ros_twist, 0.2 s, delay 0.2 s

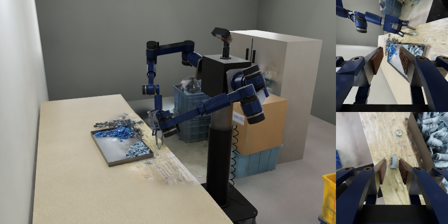R 408 74 33, 13 45 -89, 96 -27 0, 26. L 509 247 250, -12 -89 -44, -17 45 -88, 33. Camera 945 1672 843, -33 -88 -34, -94 35 0

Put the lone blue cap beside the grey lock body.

right_twist: {linear: {x: -0.002, y: 0.000, z: 0.061}, angular: {x: 0.00, y: 0.00, z: 0.00}}
right_gripper: {position: 0.027}
left_twist: {linear: {x: 0.000, y: 0.000, z: 0.000}, angular: {x: 0.00, y: 0.00, z: 0.00}}
left_gripper: {position: 0.034}
